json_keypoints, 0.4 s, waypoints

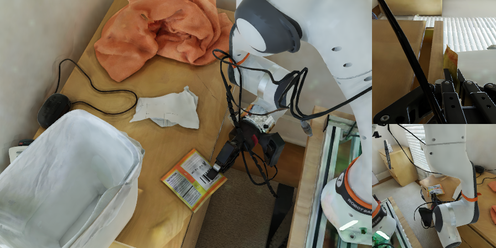R 339 25 10, 37 93 -8, 3 8 100, 10. Camera 275 439 991, 15 -47 -87, -95 -31 0
{"arm": {"points": [295.3, -86.4, 19.7, 338.9, 23.6, -5.2, 339.7, 26.0, 24.4]}}

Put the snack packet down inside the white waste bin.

{"arm": {"points": [293.2, -95.3, 93.8, 336.5, 13.3, 62.8, 337.9, 17.0, 91.7]}}
